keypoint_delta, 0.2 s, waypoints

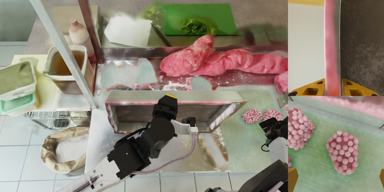R 557 767 193, 59 78 22, 35 0 -94, 94. L 85 529 250, 41 23 88, -2 97 -24, 14. Camera 851, -1 89 45, 100 1 0

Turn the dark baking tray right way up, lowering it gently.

R502498501497503499498502499 L509487527473517501467548501
